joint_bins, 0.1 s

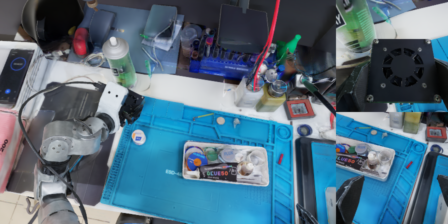R joints 37 -62 -98 -36 65 83 57, 162 -281 176, 75 30 -59, 37 -93 -1, 82. L joints -39 46 7 -24 -98 82 49, 342 144 73, 78 -25 -57, -30 -95 0, 62. Camera 110 -2 620, 38 7 -92, 17 -98 0

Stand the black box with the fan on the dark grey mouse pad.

128 128 128 128 128 128 128 255 147 151 129 126 148 108 90 157
